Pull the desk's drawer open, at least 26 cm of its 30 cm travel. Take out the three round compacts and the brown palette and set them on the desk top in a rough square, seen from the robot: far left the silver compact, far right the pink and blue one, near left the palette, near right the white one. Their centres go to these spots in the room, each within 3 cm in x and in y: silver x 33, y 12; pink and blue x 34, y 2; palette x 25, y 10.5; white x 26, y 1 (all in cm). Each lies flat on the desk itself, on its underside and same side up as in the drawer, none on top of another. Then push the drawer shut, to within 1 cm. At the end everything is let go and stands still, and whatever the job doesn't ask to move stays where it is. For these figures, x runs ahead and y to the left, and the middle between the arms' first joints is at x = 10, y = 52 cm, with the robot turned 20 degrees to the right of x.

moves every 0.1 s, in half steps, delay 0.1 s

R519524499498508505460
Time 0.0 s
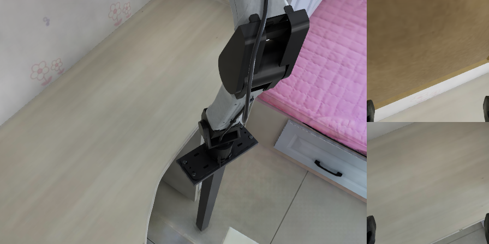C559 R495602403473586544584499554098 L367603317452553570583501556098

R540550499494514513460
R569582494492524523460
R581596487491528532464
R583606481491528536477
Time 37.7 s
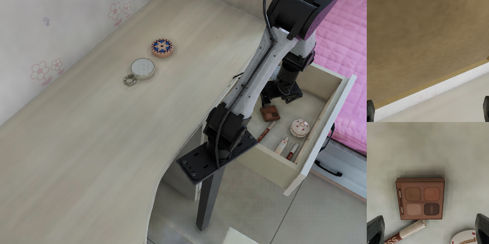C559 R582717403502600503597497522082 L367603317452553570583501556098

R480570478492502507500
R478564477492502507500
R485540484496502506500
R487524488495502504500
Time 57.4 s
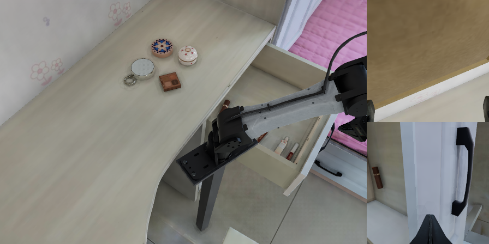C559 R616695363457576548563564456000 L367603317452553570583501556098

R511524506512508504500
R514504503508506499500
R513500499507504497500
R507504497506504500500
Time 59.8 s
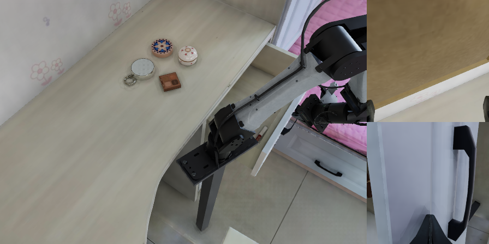C559 R584702386461577550567561457000 L367603317452553570583501556098

R365468598508510514500
R362468595505510517500
R372468584506510521500
R385468573506512521500
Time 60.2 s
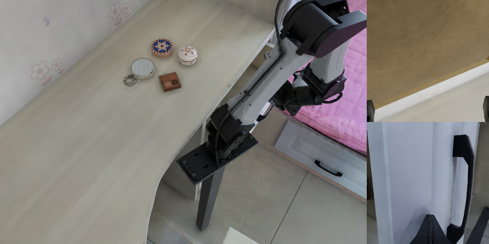C559 R567702400462578550568560457000 L367603317452553570583501556098

R408468555506512521500
R426470541503510518500
R438472534503508514500
R440474533505506511500
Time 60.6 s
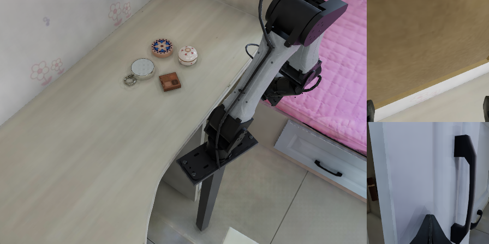C559 R557701407460576552563563455000 L367603317452553570583501556098

R451474524506504509500
R464476517506502509500
R473476509505500507500
R479478506506500504500
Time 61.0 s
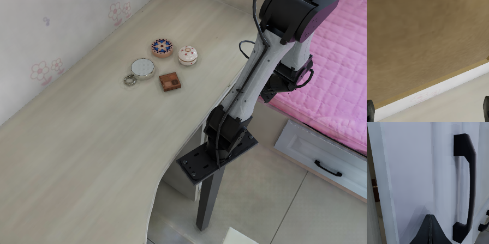C559 R554701409460575552561564454000 L367603317452553570583501556098

R479478506506498504500
R479478506506498504500
R481482506506498504500
R483486505506498504500
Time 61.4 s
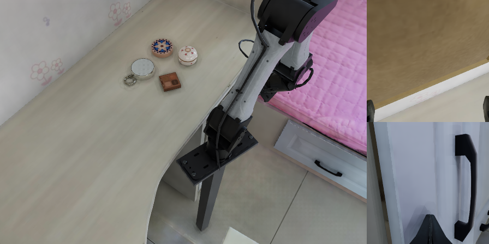C559 R553699409460575553561565454000 L367603317452553570583501556098

R486492503504498505500
R493496503
R493496503
R493496503
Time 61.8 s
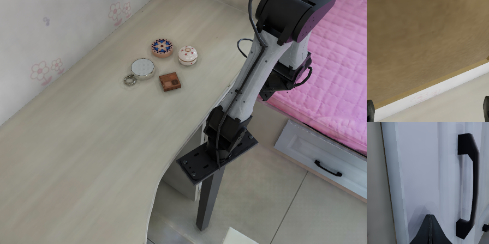C559 R552698409460575553561565455000 L367603317452553570583501556098

R493496503
R493496503
R493496503
R493496503
R493496503
R493496503
R493496503
R509482490
R528468478
R557448466504498500540
R595440462507498491540
R605442466510498481540
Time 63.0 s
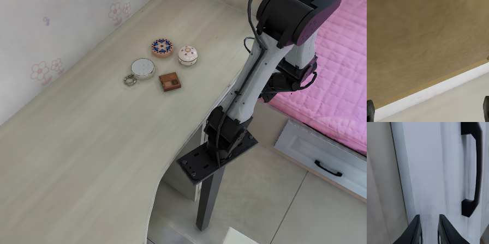C559 R552691404450569552551572453039 L367603317452553570583501556098

R609458466508496471521
R586484472501496471511
R565502478498496473500
R548512480493496477500
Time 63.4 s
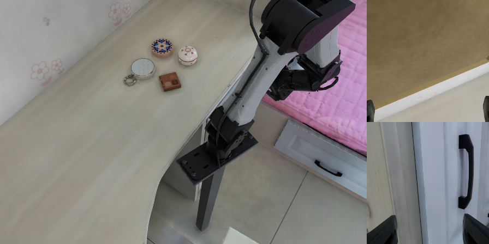C559 R560684402452566557554574459060 L367603317452553570583501556098

R546514479489498479500
R546516481487500479500
R548516480487502479500
R539518480486502482500
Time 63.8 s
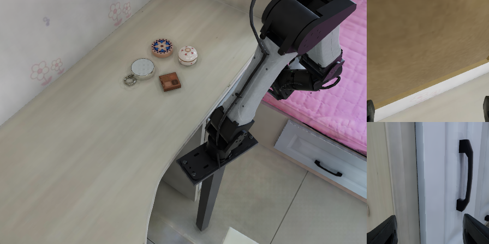C559 R563683402454567558556573461060 L367603317452553570583501556098

R526520479486500486500
R517518482487500490500
R512514487491500493500
R507512491491500495500
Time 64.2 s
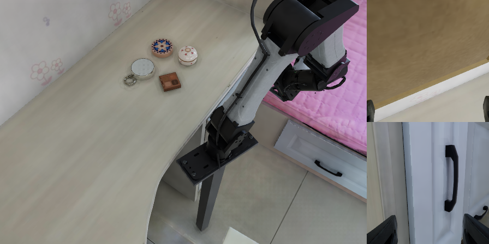C559 R566684400457571556560568458060 L367603317452553570583501556098

R502508495
R501504497
hold
hold
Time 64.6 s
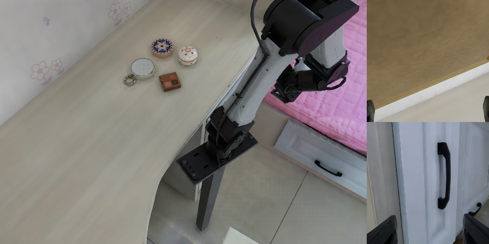C559 R566685399459574554561566456060 L367603317452553570583501556098

hold
hold
hold
hold
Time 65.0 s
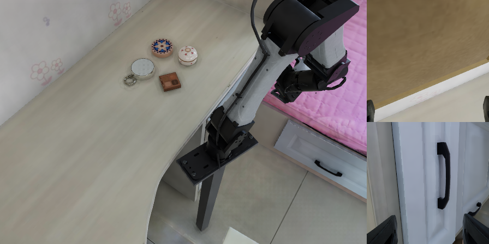C559 R566685399459574554561566456060 L367603317452553570583501556098

hold
hold
hold
hold
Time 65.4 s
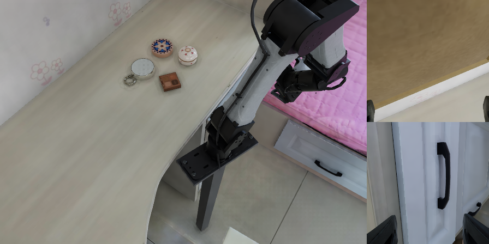C559 R566685399459574554561566456060 L367603317452553570583501556098

hold
hold
hold
hold
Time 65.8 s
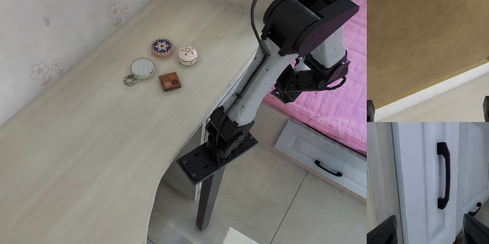C559 R566685399459574554561566456060 L367603317452553570583501556098

done
